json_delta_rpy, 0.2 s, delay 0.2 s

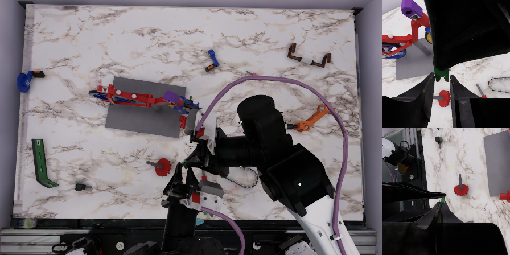R 277 -3 295, -4 89 -46, 91 -15 -38, 4. L 257 8 269, 91 -16 -37, -26 -93 -25, 18. Camera 301 0 853, 8 -1 -100, 0 -100 1

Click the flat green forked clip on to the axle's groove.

{"right": {"position": {"x": 0.4, "y": -0.1, "z": -0.1}, "rotation": {"roll": -0.1, "pitch": -0.4, "yaw": 0.1}, "grip": 0.00}, "left": {"position": {"x": 0.1, "y": -0.2, "z": -0.4}, "grip": 0.37}}
